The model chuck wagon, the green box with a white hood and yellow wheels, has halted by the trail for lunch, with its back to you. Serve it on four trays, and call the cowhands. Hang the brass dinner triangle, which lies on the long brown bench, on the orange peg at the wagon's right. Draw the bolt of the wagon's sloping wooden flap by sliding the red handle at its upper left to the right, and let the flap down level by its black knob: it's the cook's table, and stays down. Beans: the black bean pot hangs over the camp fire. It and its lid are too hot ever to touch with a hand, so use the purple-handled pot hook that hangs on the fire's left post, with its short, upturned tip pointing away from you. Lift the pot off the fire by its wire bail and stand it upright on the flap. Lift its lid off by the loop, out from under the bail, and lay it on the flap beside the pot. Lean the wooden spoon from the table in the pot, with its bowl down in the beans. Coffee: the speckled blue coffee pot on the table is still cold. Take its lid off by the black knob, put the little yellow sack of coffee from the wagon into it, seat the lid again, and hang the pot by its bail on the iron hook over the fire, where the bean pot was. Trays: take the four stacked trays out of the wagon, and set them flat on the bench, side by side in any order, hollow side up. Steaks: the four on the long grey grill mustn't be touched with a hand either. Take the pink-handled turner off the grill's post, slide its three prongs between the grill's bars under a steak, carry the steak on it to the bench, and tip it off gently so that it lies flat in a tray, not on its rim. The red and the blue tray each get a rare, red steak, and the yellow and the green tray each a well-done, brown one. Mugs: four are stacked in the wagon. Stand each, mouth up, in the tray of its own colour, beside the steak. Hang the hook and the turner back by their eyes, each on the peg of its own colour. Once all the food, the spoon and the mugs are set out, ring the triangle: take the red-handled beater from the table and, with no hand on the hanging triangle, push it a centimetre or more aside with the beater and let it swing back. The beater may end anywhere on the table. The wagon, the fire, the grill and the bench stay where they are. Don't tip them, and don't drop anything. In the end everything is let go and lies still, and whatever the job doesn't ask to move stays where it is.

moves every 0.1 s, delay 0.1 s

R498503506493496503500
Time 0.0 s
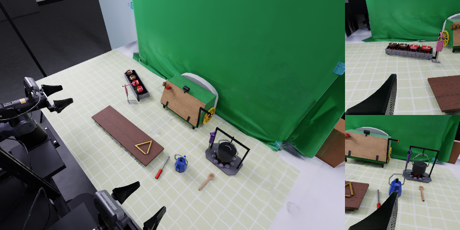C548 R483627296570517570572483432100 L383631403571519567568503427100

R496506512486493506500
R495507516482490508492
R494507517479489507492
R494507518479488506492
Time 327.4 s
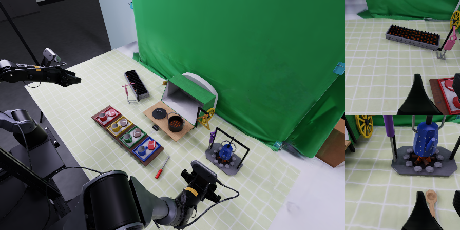C548 R530660323554552566576503435040 L394620417559556558570500429044

R489505487497504500487
R489503489497503500487
R489504489497503500493
R490503491
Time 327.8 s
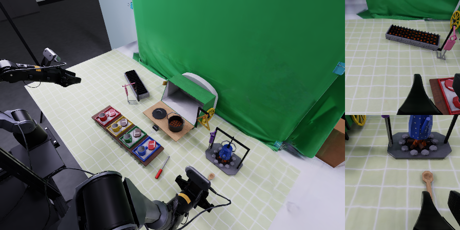C548 R526663318557556561572502431027 L394620417559556558570500429044

R492502493498502500500
R494501495
R494500495
R494501495499501500500
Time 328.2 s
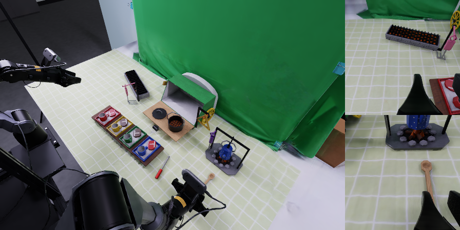C548 R523665315557558558570501429026 L394620417559556558570500429044

R495501495
R496500496499501500500
R497498498
R499497499
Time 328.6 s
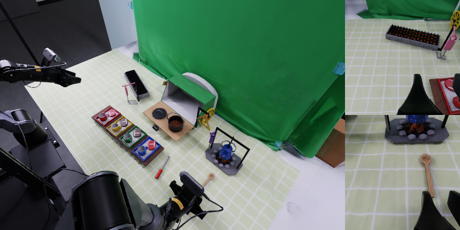C548 R521666313558559556570501428026 L394620417559556558570500429044

R499498500
R499498500
R499498500
R500498500
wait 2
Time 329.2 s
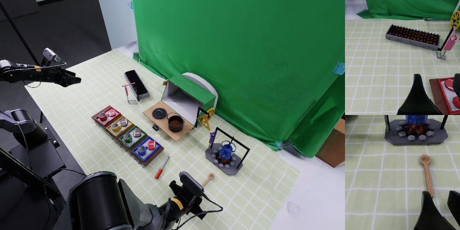C548 R521665313558559556569500428026 L394620417559556558570500429044

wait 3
R504504505
R507506509
R510507511
R511508510
R509508508
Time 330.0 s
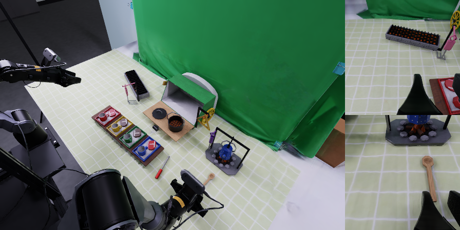C548 R522667315558559556570500428026 L394620417559556558570500429044

R508508507
R507505506
R506504505
R505505504
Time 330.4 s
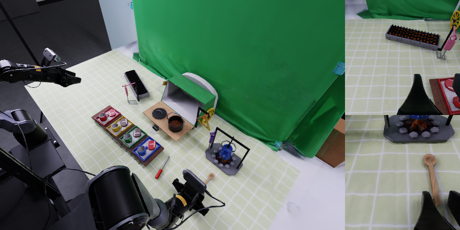C548 R524670316557560556570500428026 L394620417559556558570500429044

R504506504
R504503503
R504501503
R504499503
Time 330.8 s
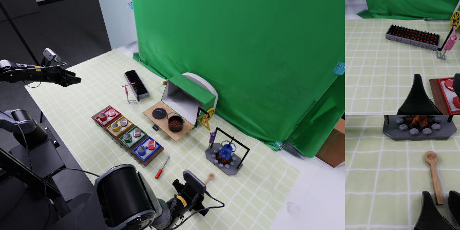C548 R524671316557560556570500428026 L394620417559556558570500429044

R504499503
R504499503501501499486
R504499503501501499486
R503499502501501499493
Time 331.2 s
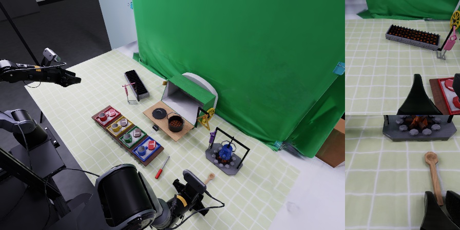C548 R524671317558560556569500428016 L394620417559556558570500429044

R502500501
hold
hold
R500500501500500500487
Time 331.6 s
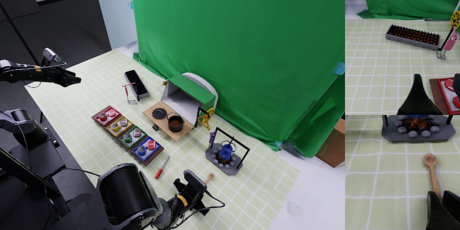C548 R525671317558559556569500428013 L394620417559556558570500429044

R500500500500500500487
R500500500500500500495
R500500500500500500495
R500500500500500500495
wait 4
R500476500
R499451500500500501495
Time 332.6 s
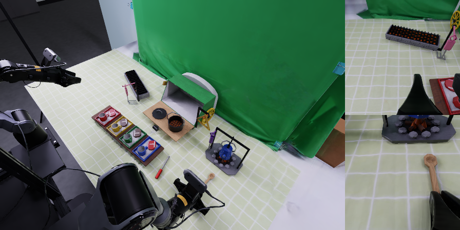C548 R525671317559559556569500428006 L394620417559556558570500429044

R491444509497497501495
R482449518493494501495
R474468525490492502495
R472481528489492503495
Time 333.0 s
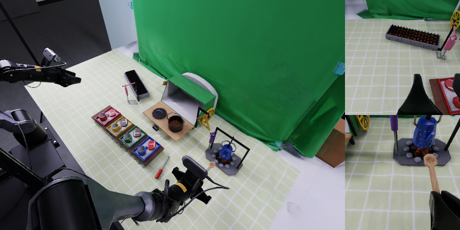C548 R522653322557560557572497431006 L394620417559556558570500429044

R471488529489492504495
R478491520492495503495
R479490520493495504495
R477489524493494504495
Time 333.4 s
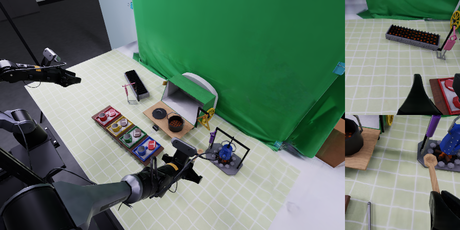C548 R514649332549567555579493439006 L394620417559556558570500429044

R474487529492493505495
R479490522493495504495
R479491521493495506495
R477492523493496508495
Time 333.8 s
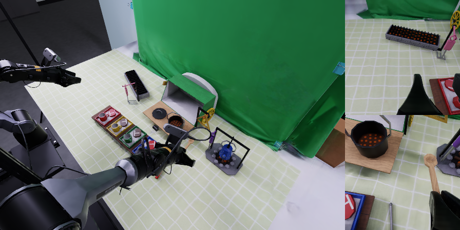C548 R507645342542573554584491447006 L394620417559556558570500429044

R474492526492494508495
R477494521492495507495
R480495517492495507495
R483497514493496506495
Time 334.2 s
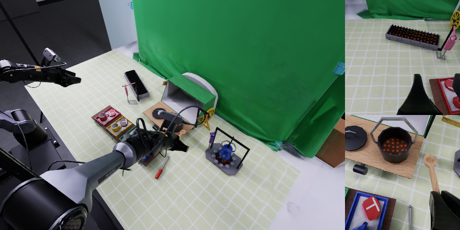C548 R500641351533579551588494452006 L394620417559556558570500429044

R484497513494496506495
R486498511495497505495
R489498508496498505495
R490499506496498504495
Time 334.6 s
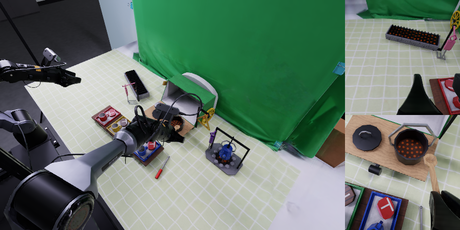C548 R496640356526583549590497456006 L394620417559556558570500429044

R492499504496498503495
R492499504496498503495
R493499504497499503495
R493499504497499503495
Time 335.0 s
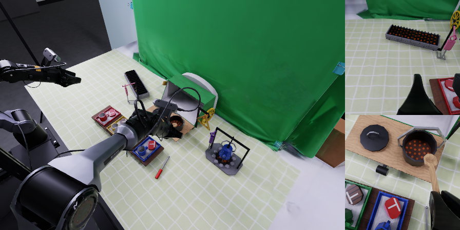C548 R493639359523585547591499458006 L394620417559556558570500429044

R494499502497499502495
R496500500
R497501498
R498501498
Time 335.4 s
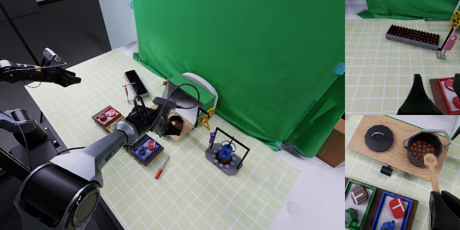C548 R492639360521586546591500459006 L394620417559556558570500429044

R499501498
R499501497
R499501498
hold
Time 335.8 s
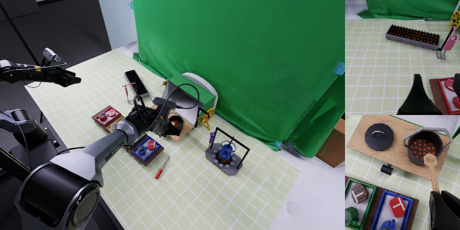C548 R492639360521587545591500459006 L394620417559556558570500429044

hold
hold
hold
R504504510497500502495
R508508520493500503495
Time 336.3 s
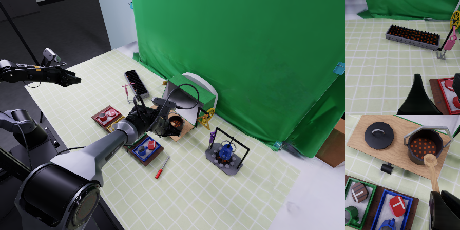C548 R492639360520587545591500459006 L394620417559556558570500429044

R507508516494500503495
R506509514494500503495
R506509514494500503495
R507508516494500502495
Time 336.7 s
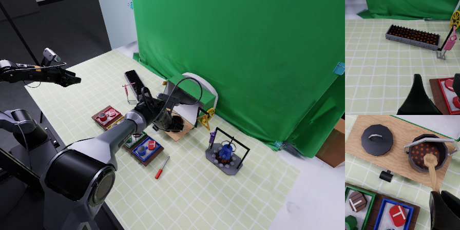C548 R494642366517590539591500459006 L394620417559556558570500429044

R505507510496500502495
R503507507497500501495
R503507506
R503507506498500501495
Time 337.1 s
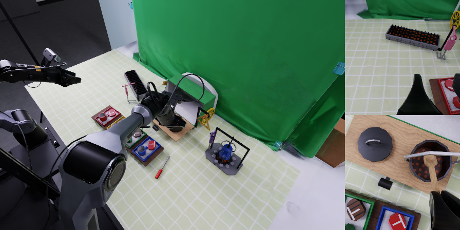C548 R496644370516592535591500459006 L394620417559556558570500429044

R502506505
R502506504
R502507503
R502508502
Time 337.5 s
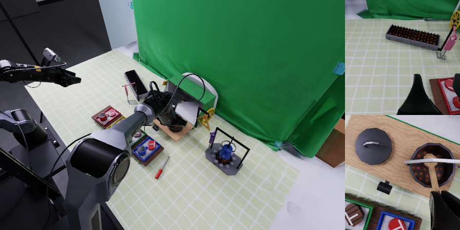C548 R497646372515593533591500459006 L394620417559556558570500429044

R501506502
R501503502
R501501501
hold
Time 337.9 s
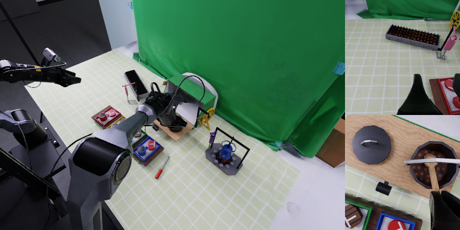C548 R497648372515593532591500459006 L394620417559556558570500429044

hold
hold
hold
hold
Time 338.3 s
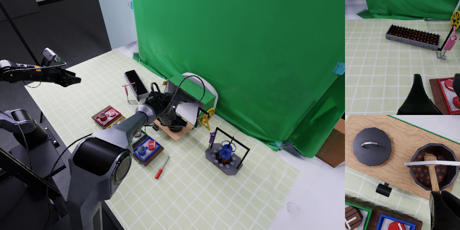C548 R497648372515593533591500459006 L394620417559556558570500429044

hold
hold
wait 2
R500499500500500500519
R500499500500500500519
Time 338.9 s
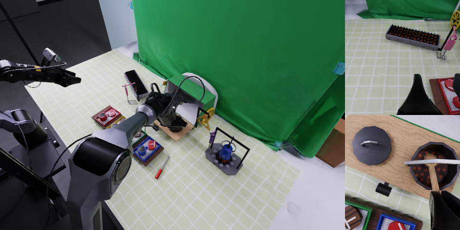C548 R497648372515593533591500459008 L394620417559556558570500429044

R500499500500500500513
hold
hold
hold
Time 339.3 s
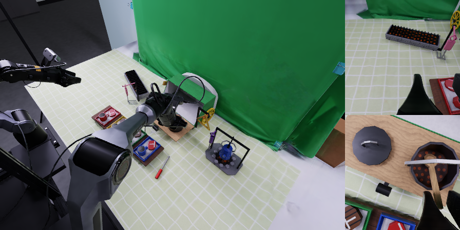C548 R497648372515593533591500459023 L394620417559556558570500429044

hold
R499487495
R497475490
R494473482501500499500
R493476477503501499500
R491495471506501498500
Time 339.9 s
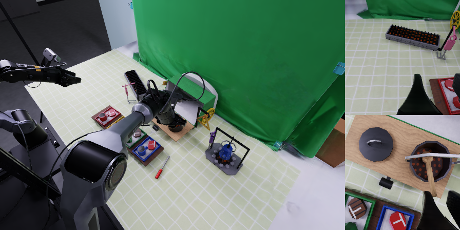C548 R495642369515593534591500460023 L394620417559556558570500429044

R491511468508502497500
R493520467511502496500
R494521468512503496500
R498513479510502497500
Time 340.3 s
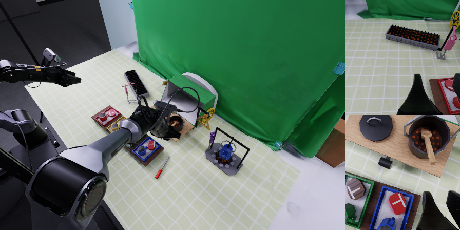C548 R491645357518589541591501459023 L394620417559556558570500429044

R497512480510502496500
R496514476511503495500
R497513478509503496500
R496514476510503496500
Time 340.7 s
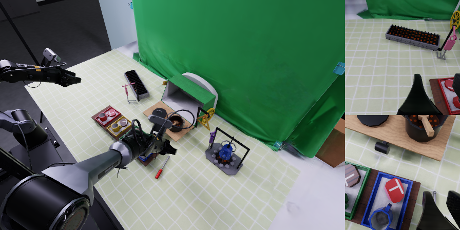C548 R488651349522584550590502457023 L394620417559556558570500429044

R496515474510503495500
R497513477509503496500
R496514477508503496500
R496513477508503496500
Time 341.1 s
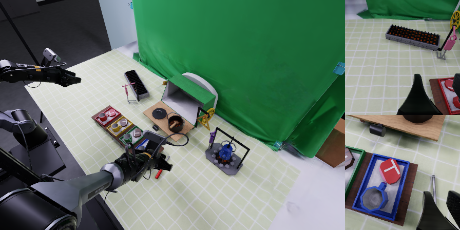C548 R485656340526578556590502456023 L394620417559556558570500429044

R496513477508502495500
R499508485505502496500
R500505489504501497500
R500505490503501498500
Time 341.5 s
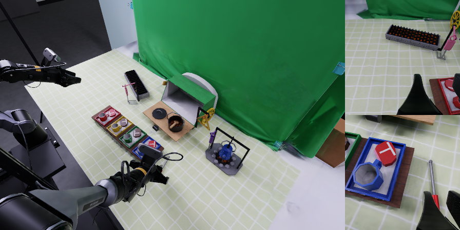C548 R483661333531574560589501454023 L394620417559556558570500429044

R498506488503501498500
R498506489503501498500
R499505491502501499500
R499504493502501499500
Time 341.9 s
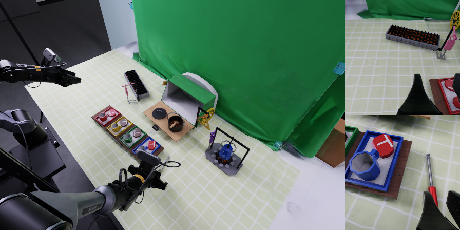C548 R483662330533571562589500454023 L394620417559556558570500429044

R499505493
R499506492501501499500
R499506492
R499506494
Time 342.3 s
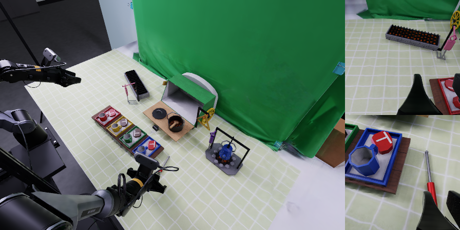C548 R482663328534570563589500453023 L394620417559556558570500429044

R500504497
R500504498
R500504498
R500503498
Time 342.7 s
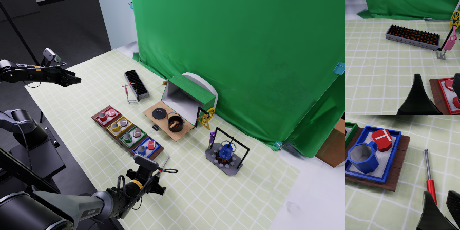C548 R482663327534569564588499453023 L394620417559556558570500429044

R500503498
R500503498
R500502499
hold
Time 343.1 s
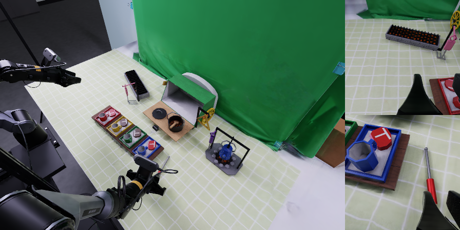C548 R482664327534570563588499453023 L394620417559556558570500429044

hold
hold
R503505504
R506508508
R508508511501501500500
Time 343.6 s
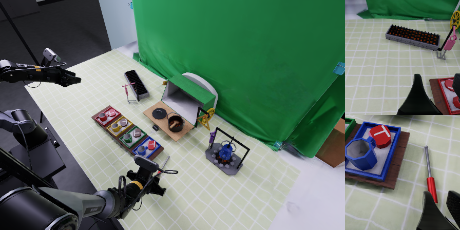C548 R482666327534570562588499453023 L394620417559556558570500429044

R506503511
R505502510
R504503509
R503504509
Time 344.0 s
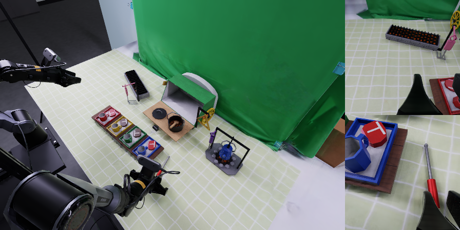C548 R484669328534571562588499452023 L394620417559556558570500429044

R502501508
R501501507
R501503506
R500504506
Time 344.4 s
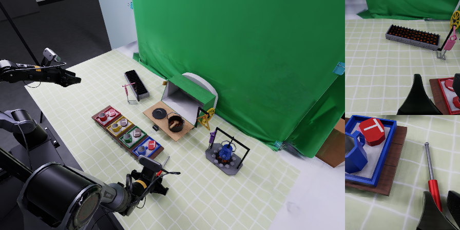C548 R484671329535571562587499451023 L394620417559556558570500429044

R500502505
R499500505
R499498504
R499498504
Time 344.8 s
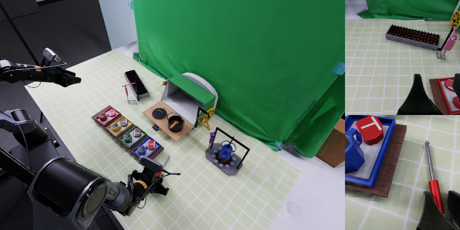C548 R485672329535570562587499451023 L394620417559556558570500429044

R499498503501499500493
R499498503501499500493
R499498503
R499498503
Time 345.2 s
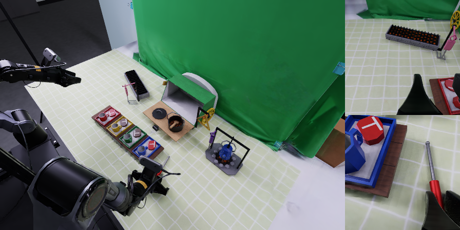C548 R484672330535570562587500451017 L394620417559556558570500429044

R500499503
R500499502
R500499501500499500483
R500500501500499500483
R500500500500500500489
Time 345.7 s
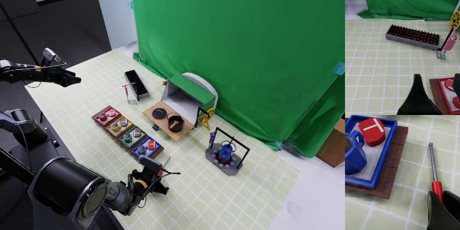C548 R484671330535570563588500452011 L394620417559556558570500429044

R500500500500500500489
R501500500500500500489
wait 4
R501483499
R501465499500501499490
R504454501500502501490
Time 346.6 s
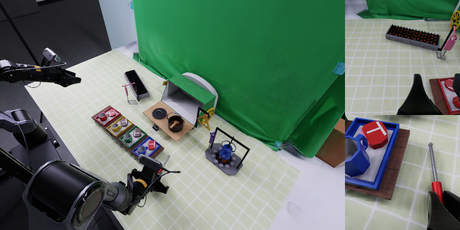C548 R484668331534569564588500453011 L394620417559556558570500429044

R507452502500504504490
R514461506499507507490
R519469509498509509490
R522478511498510508490
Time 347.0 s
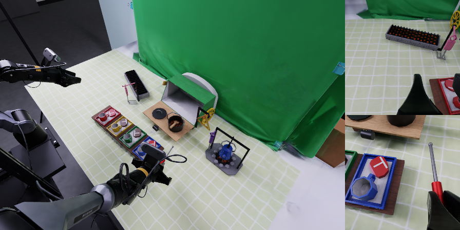C548 R488654333535570562585504448011 L394620417559556558570500429044

R523483512498510506490
R523486512497510504490
R522489512496510503490
R516493507497509500490
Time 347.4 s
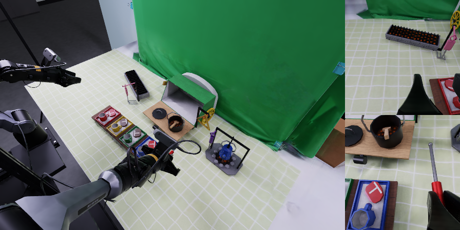C548 R496647338536573558579510439011 L394620417559556558570500429044

R518493507497510498490
R520491510497510497490
R523488514498512495490
R524487514498513494490
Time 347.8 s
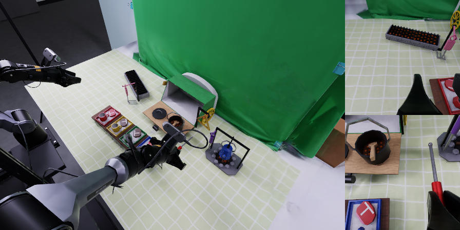C548 R503644341544574551571506430011 L394620417559556558570500429044

R516491509499510495490
R516494507499506496490
R515497506499504497490
R515497507499503498490
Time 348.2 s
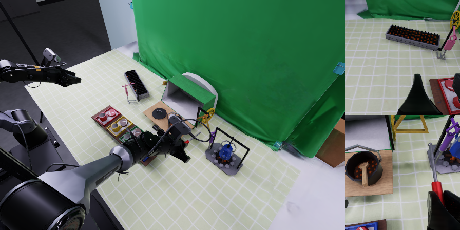C548 R509641346552571546564503423011 L394620417559556558570500429044

R514497505499503498490
R514498503499503498490
R512498502499503498490
R511499501499503498490
